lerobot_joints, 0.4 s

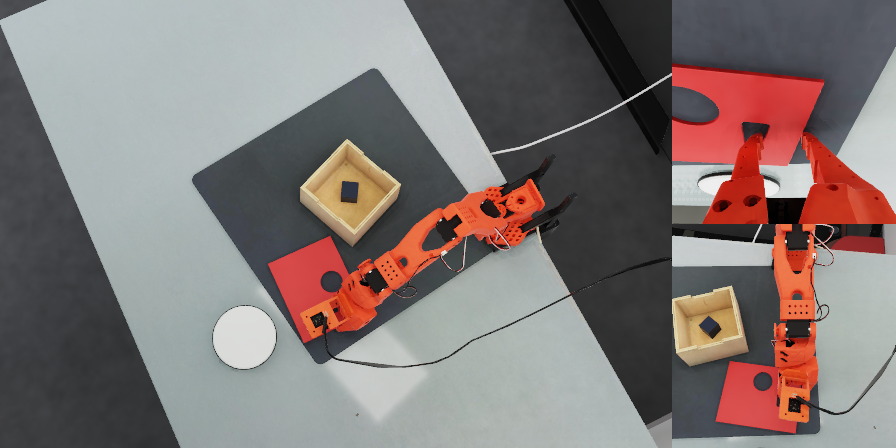R joints -8 38 -15 39 -87, 318 39 15, 46 7 -88, -14 99 0, 28. Camera 414 256 1466, -11 -24 -96, -91 42 0
{"j1.pos": -8.0, "j2.pos": 38.0, "j3.pos": -15.3, "j4.pos": 39.1, "j5.pos": -87.1, "grip.pos": 24}

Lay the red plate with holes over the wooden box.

{"j1.pos": -8.2, "j2.pos": 34.4, "j3.pos": -14.7, "j4.pos": 41.0, "j5.pos": -87.3, "grip.pos": 0}
